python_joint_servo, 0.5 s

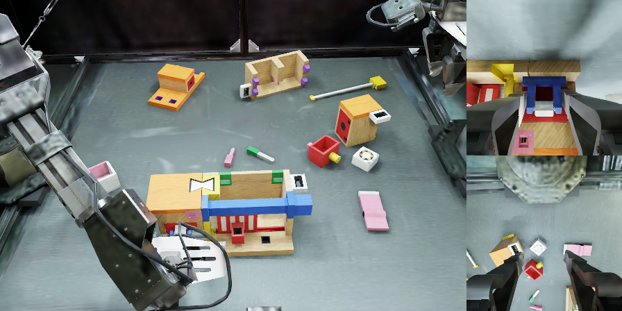R joints 0 -40 38 1 90 2, -4 -313 208, 0 0 -100, -100 1 0, 49. L joints -43 42 -11 30 94 37, -187 110 38, 71 1 -70, -2 100 0, 34. Camera -562 8 586, 72 3 -70, 1 -100 -3
right.servo_j([-0.002, -0.693, 0.666, 0.010, 1.566, 0.027])
right.gripper.move(0.049)
left.servo_j([-0.758, 0.732, -0.200, 0.516, 1.646, 0.651])
left.gripper.move(0.034)

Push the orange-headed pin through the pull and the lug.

right.gripper.move(0.050)
left.servo_j([-0.769, 0.744, -0.221, 0.512, 1.657, 0.651])
left.gripper.move(0.049)
